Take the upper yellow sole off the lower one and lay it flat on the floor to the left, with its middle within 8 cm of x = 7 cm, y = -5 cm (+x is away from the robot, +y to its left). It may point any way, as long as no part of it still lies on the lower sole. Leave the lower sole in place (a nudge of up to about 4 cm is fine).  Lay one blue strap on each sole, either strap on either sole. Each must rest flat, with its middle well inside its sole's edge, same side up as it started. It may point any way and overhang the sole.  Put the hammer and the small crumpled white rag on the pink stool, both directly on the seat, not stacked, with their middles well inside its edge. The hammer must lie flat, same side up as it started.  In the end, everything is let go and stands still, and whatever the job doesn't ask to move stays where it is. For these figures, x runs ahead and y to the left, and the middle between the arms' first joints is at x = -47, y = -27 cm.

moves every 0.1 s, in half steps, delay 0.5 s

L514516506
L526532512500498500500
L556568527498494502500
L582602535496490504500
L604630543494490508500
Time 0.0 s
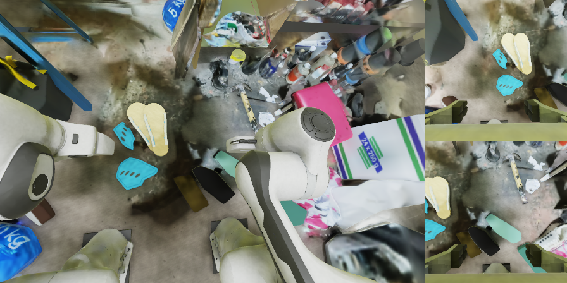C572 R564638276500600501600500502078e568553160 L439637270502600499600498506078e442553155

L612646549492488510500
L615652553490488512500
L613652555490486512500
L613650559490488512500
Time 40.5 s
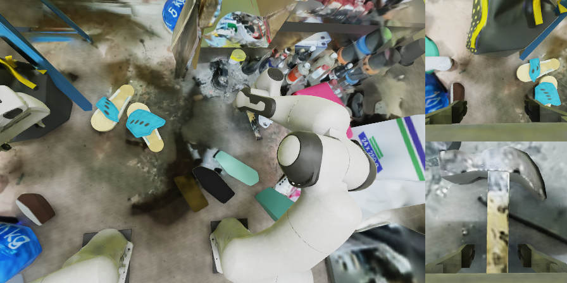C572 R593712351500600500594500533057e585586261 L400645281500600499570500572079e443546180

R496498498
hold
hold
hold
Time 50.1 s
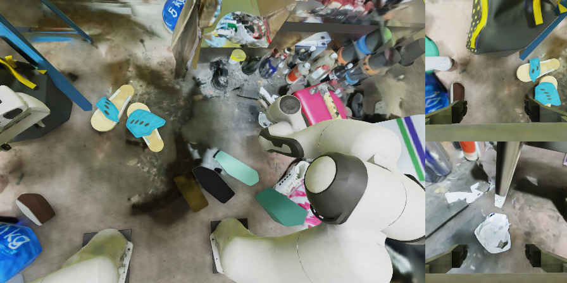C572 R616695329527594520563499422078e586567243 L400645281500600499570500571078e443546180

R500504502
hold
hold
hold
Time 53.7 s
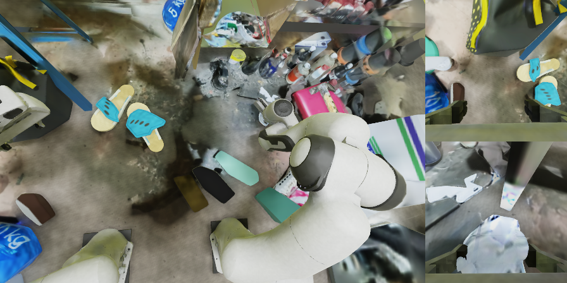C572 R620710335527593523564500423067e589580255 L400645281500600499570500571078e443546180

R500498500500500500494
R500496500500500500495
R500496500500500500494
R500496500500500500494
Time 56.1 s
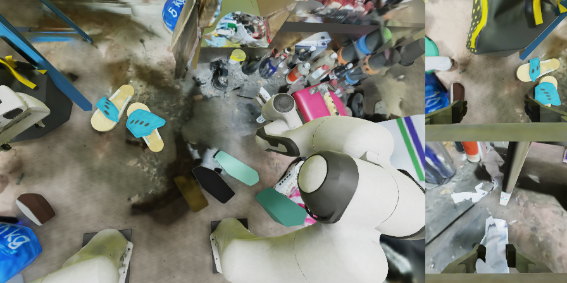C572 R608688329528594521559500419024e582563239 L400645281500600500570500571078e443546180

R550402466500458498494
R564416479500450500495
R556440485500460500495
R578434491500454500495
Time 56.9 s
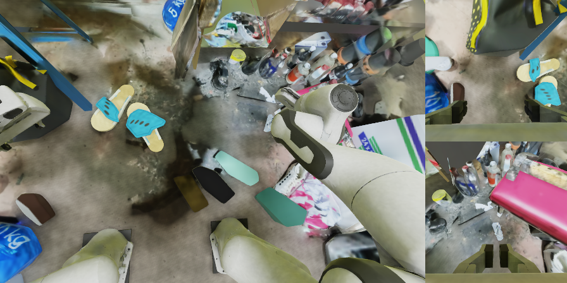C572 R617647319518594530584501446001e572548208 L400645281500600500570500571078e443546180

R624540533500458498500
R602558535498468500500
R570562533498480500500
R546558528500488500500
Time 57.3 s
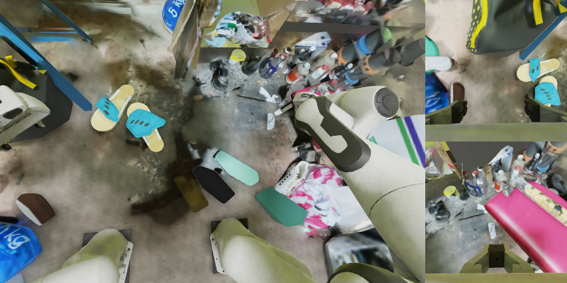C572 R630640318511594534594501467000e574548207 L400645281500600500570500571078e443546180

R530546522500492500500
R522534516
R522524512
R520518512
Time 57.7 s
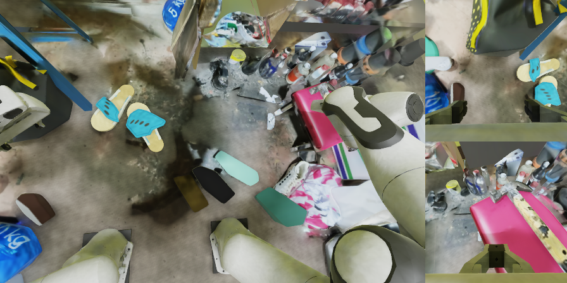C572 R648645320504594535599500488000e580551216 L400645281500600500570500571078e443546180

R520510512506500496500
R520506512506502496500
R522504510506502496500
R522504510504502496500
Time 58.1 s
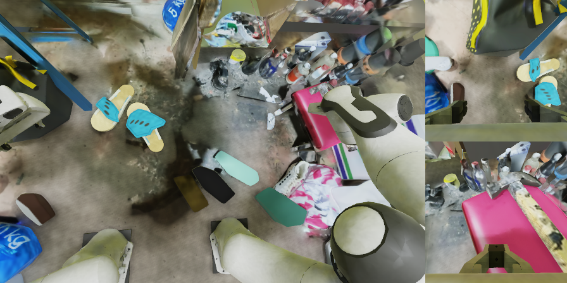C572 R649651321501594533600502492000e583553221 L400645281500600500570500571078e443546180

R522504510504502496500
R520504510504500496500
R518504508
R512504506
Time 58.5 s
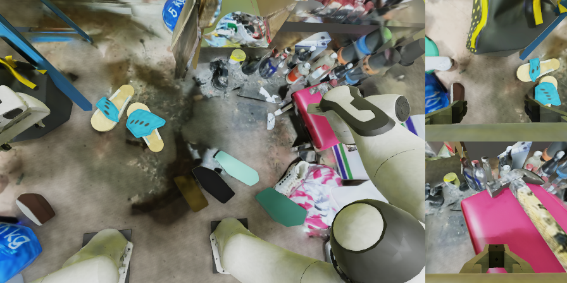C572 R649652321501594533600502492000e584553222 L400645281500600500570500571078e443546180

R506502504
hold
hold
hold
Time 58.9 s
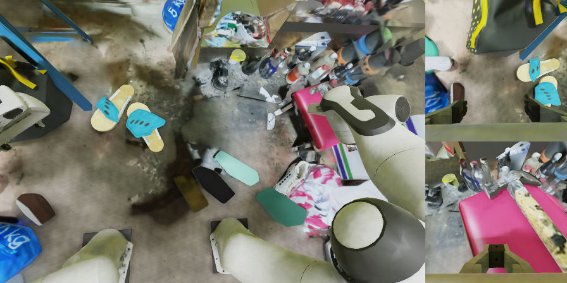C572 R651652322502594534600501492000e584554222 L400645281500600500570500571078e443546180

hold
hold
hold
hold
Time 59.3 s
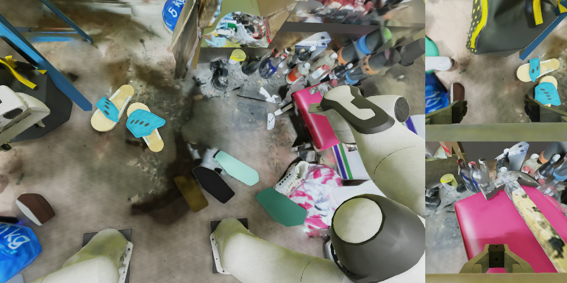C572 R652653323502594535600500492000e585554223 L400645281500600500570500571078e443546180

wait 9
R498478490
R498458482
R484436468504506498540
R466424454506510500540
R433440443512524500540
R405458437516534498540
R377496439518544496531
R359526443518550494515
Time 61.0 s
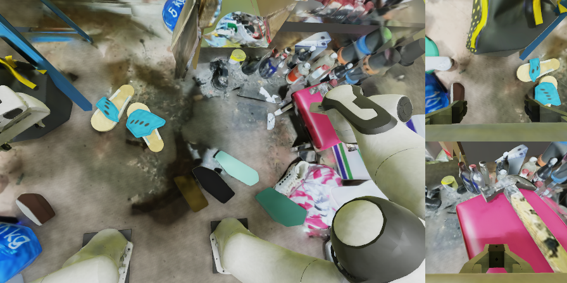C572 R652650323503593536600500492006e584553221 L400645281500600500570500571078e443546180

R358562453516550494500
R380574461512546494500
R410568469510536498500
R450556484508528498500
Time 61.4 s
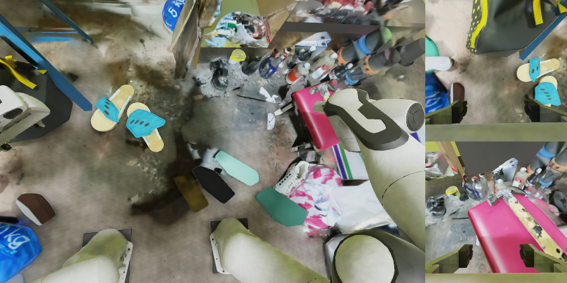C572 R644640317510589544598500478076e577549211 L400645281500600500570500571078e443546180

R474546494506520498500
R484544498506516500500
R488544498506512504500
R478546508506512508500
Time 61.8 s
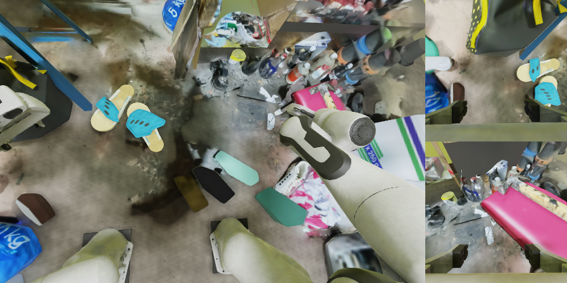C572 R624650312523586546591498458076e571547205 L400645281500600500570500571078e443546180

R476546518506512508500
R482548520508512506500
R494542518506512504500
R504566522504514502500
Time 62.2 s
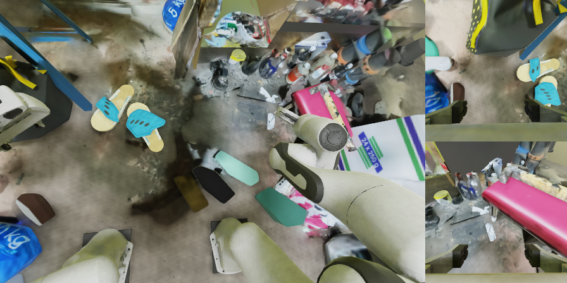C572 R620655310529585545587496451076e571547207 L400645281500600500570500571078e443546180

R510572526504514502500
R504612536506514500500
R508644546506512502500
R509668556506508502500e671600586
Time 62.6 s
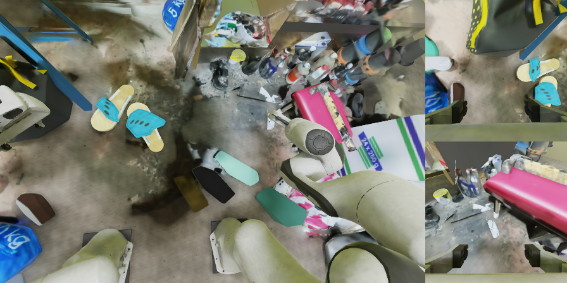C572 R616661309529584546586498449076e576549210 L400645281500600500570500571078e443546180

R515662560506506504500e675612576
R519648560506504508500
R522602548508504508500
R520562536508504506500
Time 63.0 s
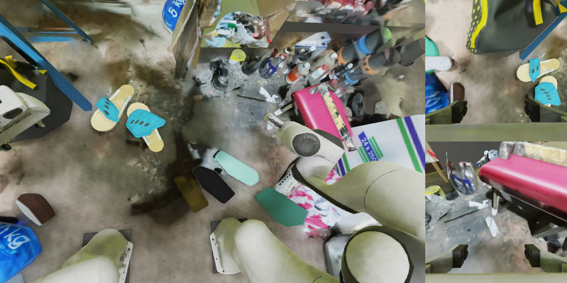C572 R616671308533583545583497444076e586552215 L400645281500600500570500571078e443546180

R516530528508504502500
R510512522506502500500
R508506518506502498500
R508506514506502498500
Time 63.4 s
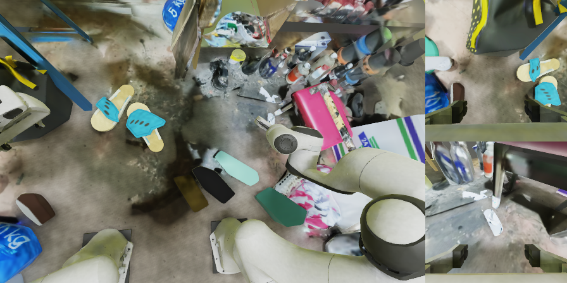C572 R616694314533584544582497443076e605563224 L400645281500600500570500571078e443546180

R506508508
R504510504
R502508502
R502504500
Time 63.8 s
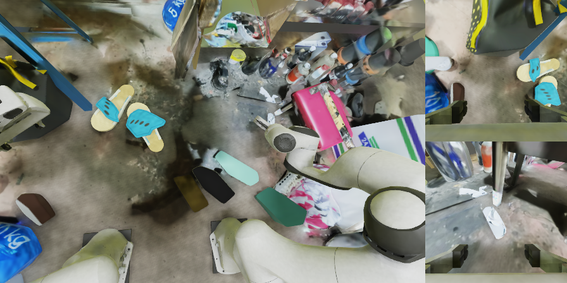C572 R617697316531584545582499443076e612568226 L400645281500600500570500571078e443546180

hold
hold
hold
hold
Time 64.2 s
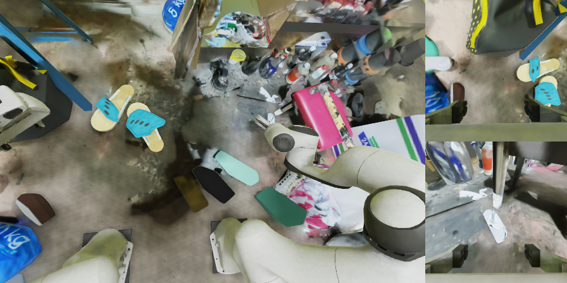C572 R618697317533582546582500443076e612569227 L400645281500600500570500571078e443546180

hold
R508506510498506498500
R516516522498512496500
R524528536496520492500e530538518
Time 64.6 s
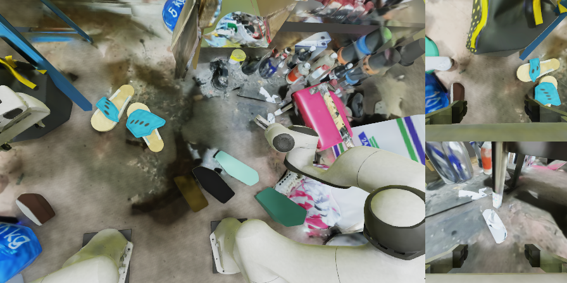C572 R618698317532583546582500442076e613570227 L400645281500600500570500571078e443546180

R526538546492524488500e536552528
R522550544490518490500
R520556538490508494500
R520556528490502498500e554568515
R518552522490498500500e554566507
R514542518492496502500
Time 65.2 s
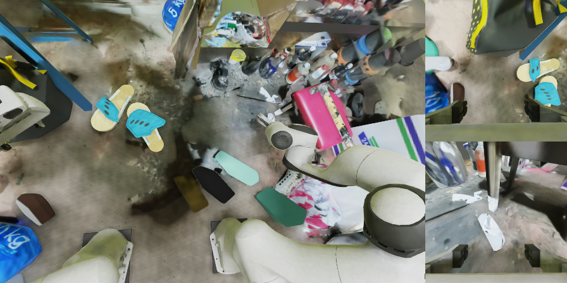C572 R622699321541580544575497434076e615573228 L400645281500600500570500571078e443546180

R512536514492494502500
R510528512494494500500
R508522510494492498500e540544486
R504516508494492498500e534536484
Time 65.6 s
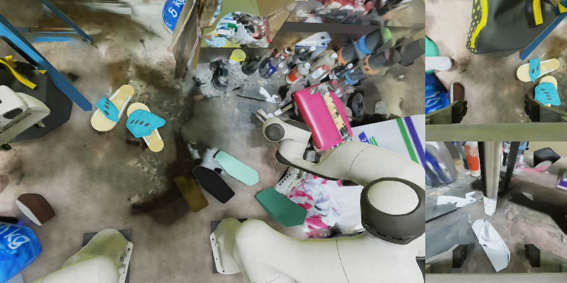C572 R625705325546580540571494430076e620580231 L400645281500600500570500571078e443546180

R500512504494492500500
R500512500494492500500
R500510500494492498500
R498508500494492498500
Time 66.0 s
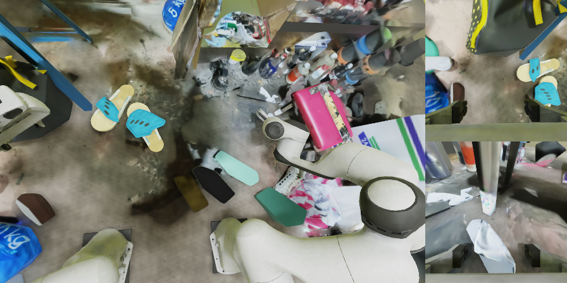C572 R627709327545580539571495429076e625585231 L400645281500600500570500571078e443546180

R496506500494494498500
R498504500
hold
hold
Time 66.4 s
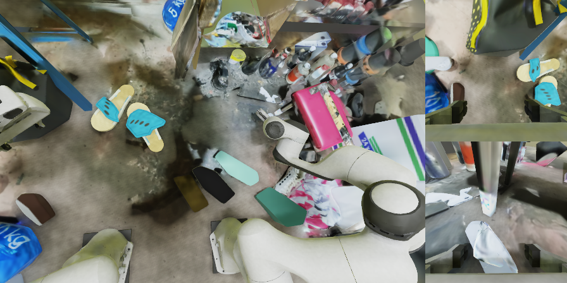C572 R628709327544581539571495430076e628588229 L400645281500600500570500571078e443546180

hold
hold
R500502498500502500495
R500504498500502500495
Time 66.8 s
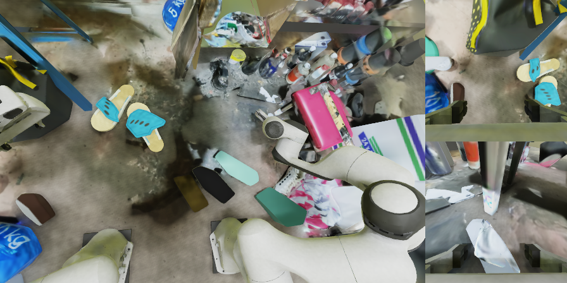C572 R627710328544581539573493432076e628589229 L400645281500600500570500571078e443546180

R498504498500500500494
R498502498500500502494e512510492
R498502498500500500495e510510490
R500502498500500500494
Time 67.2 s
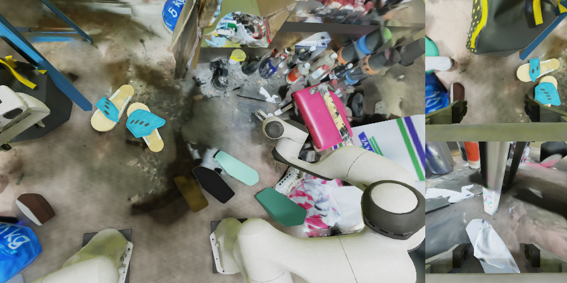C572 R627710328544581539573492432075e629589229 L400645281500600500570500571078e443546180

R498502498500500500494
R498502498500500500494
R498500498500500500494
R498498500500500500495
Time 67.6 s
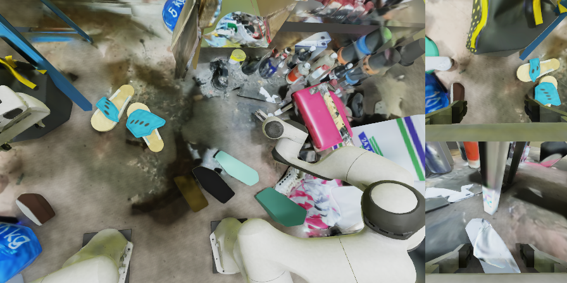C572 R627710328544581538573492432061e629590229 L400645281500600500570500571078e443546180

R500498498500500500494
R500498498500500500494
R500500498500500500494
R498500498500500500494
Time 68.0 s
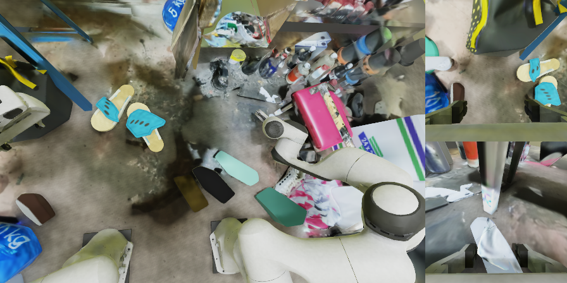C572 R627711328544581538573493432049e630591228 L400645281500600500570500571078e443546180

R498500498500500500494
R498500498500500500495
R500500498500500500494
R500500498500500500495
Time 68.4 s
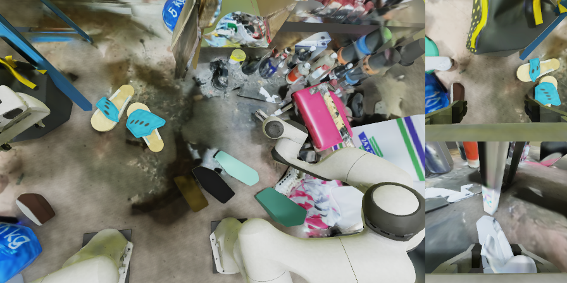C572 R627711328544581538573493432034e630591228 L400645281500600500570500571078e443546180

R500500498500500500495
R502500498500500500507
hold
hold
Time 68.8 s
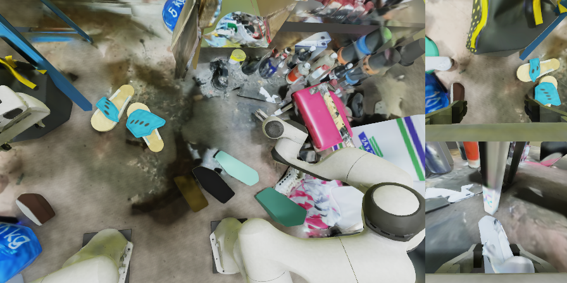C572 R627711328544581538573493432032e630591228 L400645281500600500570500571078e443546180

hold
R496496496
R494490494
R486478488
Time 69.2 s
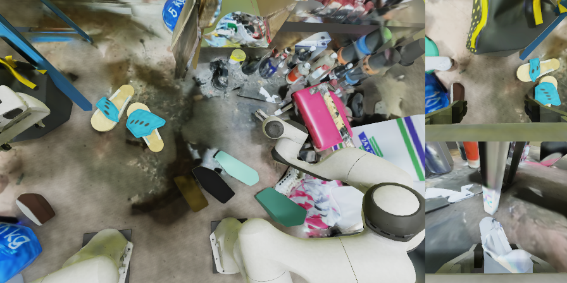C572 R627710328544581538573493432031e630591228 L400645281500600500570500571078e443546180

R482464482e502480470
R468432470e492452454
R458406458
R451374444498498498500
R447350431498496494500
R453330430498490492500
R459322428498486492500
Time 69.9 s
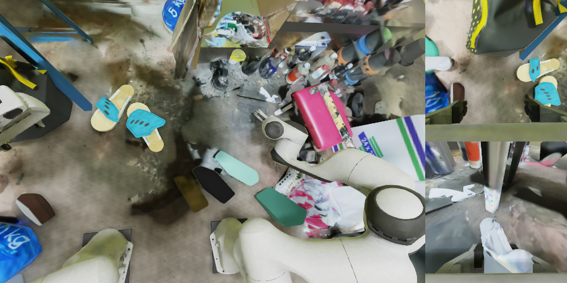C572 R625709327543582539573494432031e630589225 L400645281500600500570500571078e443546180

R483322432496480492500
R503340442496480492500
R510388452494484490500
R534402468494478490500
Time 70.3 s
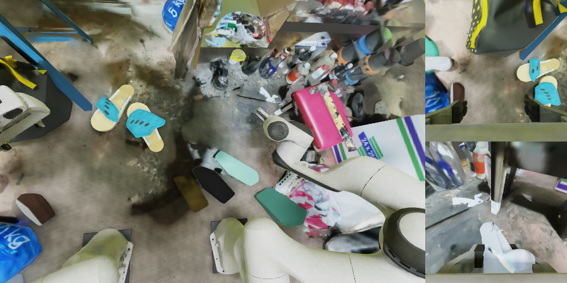C572 R616689321540582541575496433030e624575214 L400645281500600500570500571078e443546180

R548402486494470494500e481490422
R576394509498460500500
R598388525502456506507
R616404537506456508500
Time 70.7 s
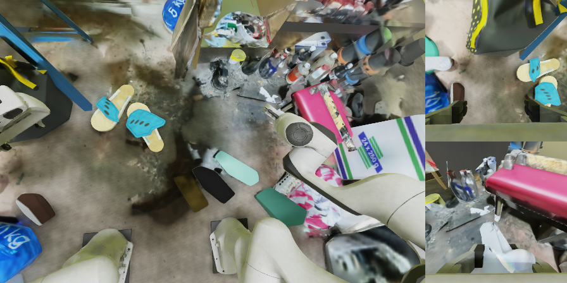C572 R614664315537581546580497440030e607558201 L400645281500600500570500571078e443546180

R624424543508458510500
R616472543506466510500
R602510547504472510500
R572538545502478510500
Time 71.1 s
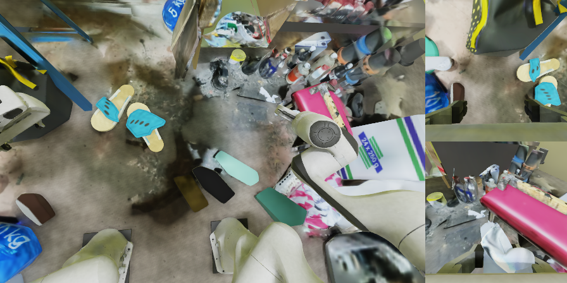C572 R624650312536581546587488453029e599553193 L400645281500600500570500571078e443546180

R550552544502484508500
R526548538502490506500e550540538
R514542534502494504500e532526540
R506530530504496502500
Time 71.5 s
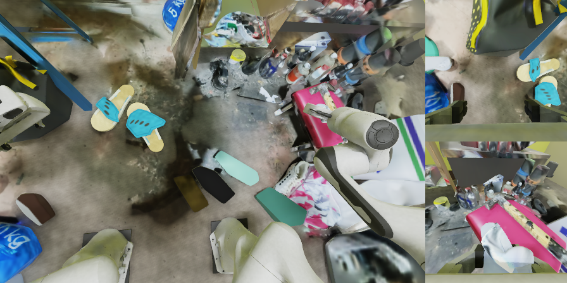C572 R644640315527581553594489469029e612561184 L400645281500600500570500571078e443546180

R504520528506496500500
R504512526508496500500
R504508524508498500500
R502502524508500500500
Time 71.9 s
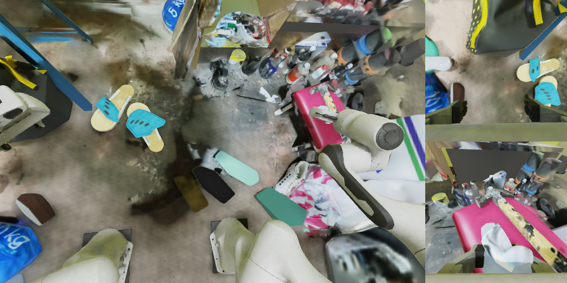C572 R653649318520582553597492476028e623570185 L400645281500600500570500571078e443546180

R502500524508500500500
R500498522508500502500
R500498522506502502500
R500498520506502502500
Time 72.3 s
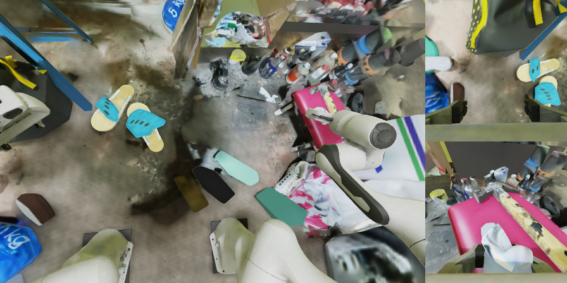C572 R653652318519583553597492478028e624571187 L400645281500600500570500571078e443546180

R500498520506502502500
R500498518506502502500
R500498514
R502498508
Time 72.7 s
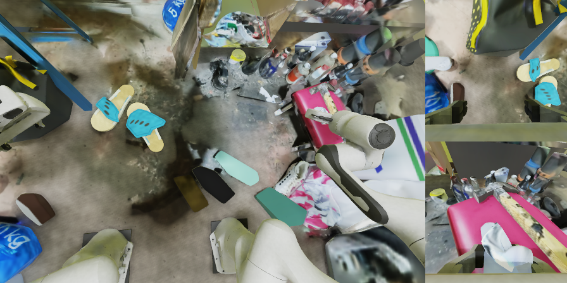C572 R653653319519582553597491478028e625571188 L400645281500600500570500571078e443546180

hold
hold
hold
hold
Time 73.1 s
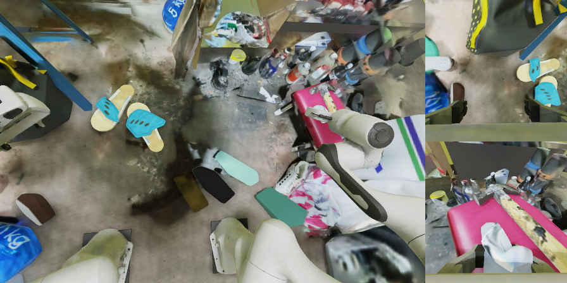C572 R653653321519581555597492478028e625571189 L400645281500600500570500571078e443546180

hold
hold
R500500498500500500540
R500500498500500500540
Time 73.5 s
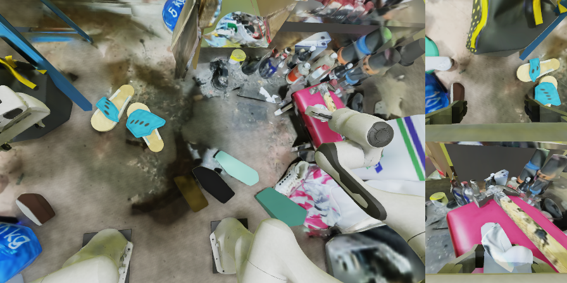C572 R653652322519581555597493477028e625572190 L400645281500600500570500571078e443546180

R500500498500500500536
R500500498500500500515
R500500498500500500505
hold
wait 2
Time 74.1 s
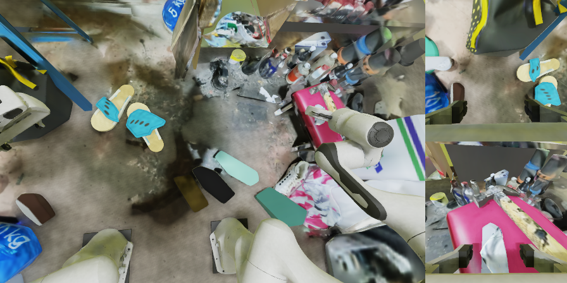C572 R653652322519581555597493477073e626572190 L400645281500600500570500571078e443546180

R494480484
R490460470
R475432446
R459414426494498502500
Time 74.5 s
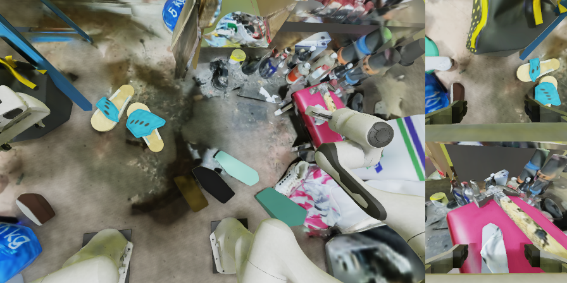C572 R653652322519581555597493477076e625572190 L400645281500600500570500571078e443546180

R423424407484496502500
R389442397474496504500e413458395
R357470399466494508500e421472403
R341490400460494510500
R341504406456492514500
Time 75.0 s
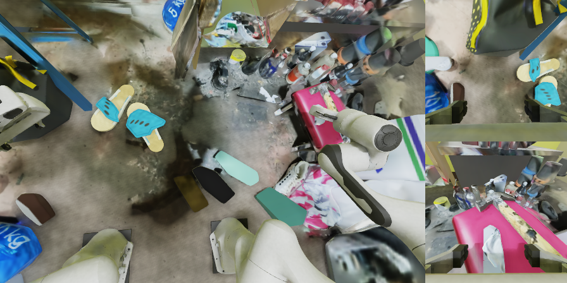C572 R652643317519579558597494476076e622569182 L400645281500600500570500571078e443546180

R345510408452492518500
R371512421446494519500e510520472
R393514433442494521500e520512504
R422514449440494523500
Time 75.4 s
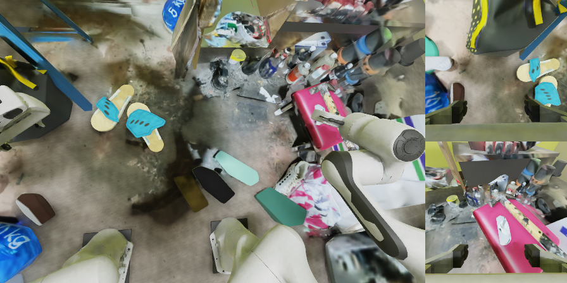C572 R639632306519584551597493476076e613565169 L400645281500600500570500571078e443546180

R440510465440494523500
R436506469452492518500
R422504467464492514500
R436506471474492508500
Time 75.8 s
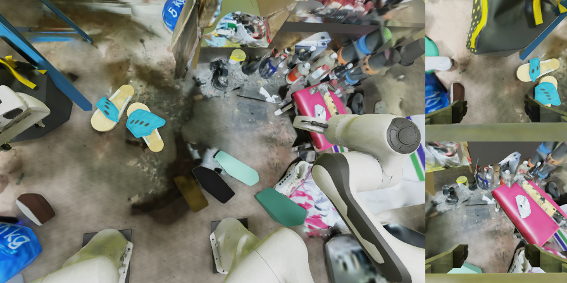C572 R619632295513594532598494479076e609565162 L400645281500600500570500571078e443546180

R454508478482494504500
R470510482486496504500
R476514484486498504500
R478514484486498504500
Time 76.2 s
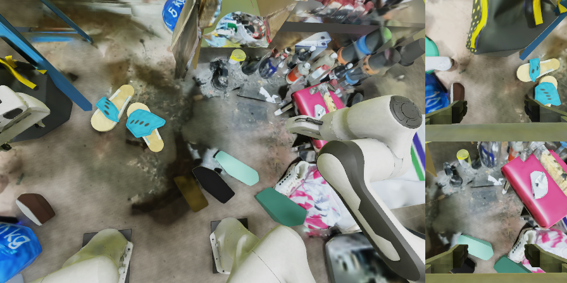C572 R608632290502600508598500480076e612566166 L400645281500600500570500571078e443546180

R478514486488498504500
R482512490490496502500
R486508494494496500500
R494504498
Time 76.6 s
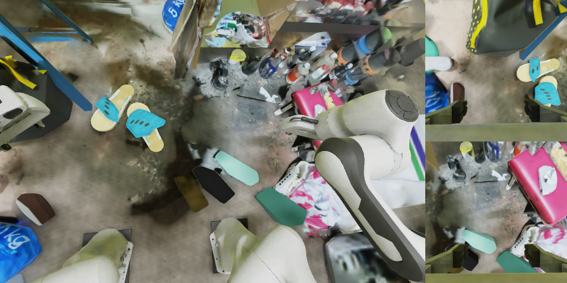C572 R606631289502600506598500482076e611565167 L400645281500600500570500571078e443546180

hold
hold
hold
hold
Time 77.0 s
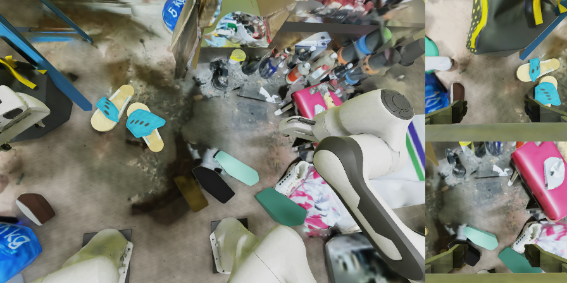C572 R603633287500600501598500482076e611564167 L400645281500600500570500571078e443546180

hold
hold
hold
hold
